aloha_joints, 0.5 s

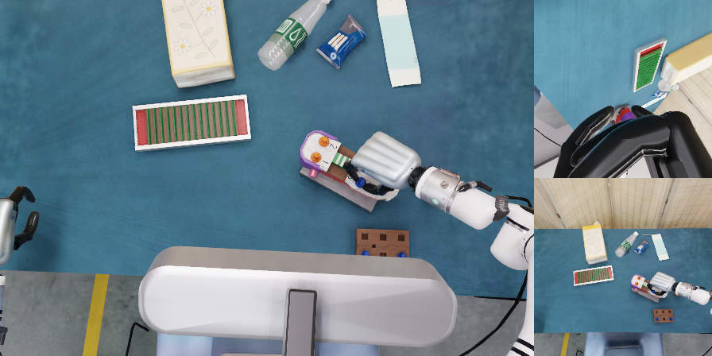R joints 64 -69 -19 -75 -99 55 28, 395 -174 116, -44 37 -81, 65 76 0, 14, tips -20 105 107, -41 118 136, -43 79 92, -54 79 74, -68 84 61. L joints -11 -69 8 -91 79 95 7, 320 420 187, 42 -61 -67, 88 9 47, 17, tips 28 98 114, 53 115 133, 49 78 87, 63 78 74, 72 83 55. Camera 209 1 1117, 19 1 -98, 3 -100 0
[-0.195, -1.208, 0.148, -1.580, 1.375, 1.657, 0.129, 0.17, 0.028, 0.098, 0.114, 0.053, 0.115, 0.133, 0.049, 0.078, 0.087, 0.063, 0.078, 0.074, 0.072, 0.083, 0.055, 1.108, -1.211, -0.328, -1.305, -1.726, 0.967, 0.494, 0.13, -0.020, 0.105, 0.107, -0.041, 0.118, 0.136, -0.043, 0.079, 0.092, -0.054, 0.079, 0.074, -0.068, 0.084, 0.061]

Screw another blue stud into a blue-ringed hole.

[-0.195, -1.208, 0.148, -1.580, 1.375, 1.657, 0.129, 0.18, 0.028, 0.098, 0.114, 0.053, 0.114, 0.133, 0.049, 0.078, 0.087, 0.063, 0.078, 0.074, 0.072, 0.083, 0.055, 1.106, -1.209, -0.326, -1.306, -1.713, 0.965, 0.482, 0.20, -0.021, 0.104, 0.108, -0.041, 0.119, 0.136, -0.043, 0.079, 0.092, -0.054, 0.079, 0.074, -0.068, 0.084, 0.061]
